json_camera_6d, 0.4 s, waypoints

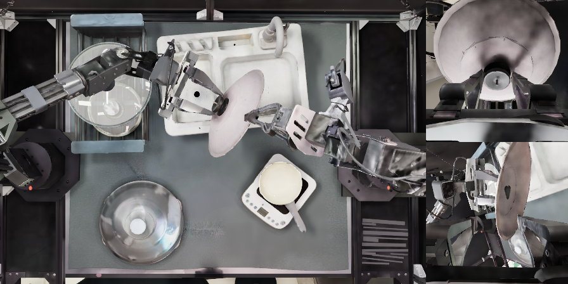R 84 -36 608, -68 -30 67, 60 30 74, 54. L 3 -84 699, 90 42 8, 42 -91 6, 36. Camera 959, 1 -2 -100
{"right": {"position": [0.084, -0.036, 0.608], "rotation": [0.421, -0.907, 0.024, 0.599, 0.298, 0.743], "gripper": 0.054}, "left": {"position": [0.003, -0.084, 0.699], "rotation": [-0.098, 0.024, 0.995, 0.415, -0.907, 0.063], "gripper": 0.036}}

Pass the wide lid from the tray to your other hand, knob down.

{"right": {"position": [0.054, -0.051, 0.634], "rotation": [0.424, -0.905, 0.029, 0.593, 0.301, 0.747], "gripper": 0.055}, "left": {"position": [0.002, -0.079, 0.708], "rotation": [-0.094, 0.068, 0.993, 0.400, -0.911, 0.101], "gripper": 0.000}}
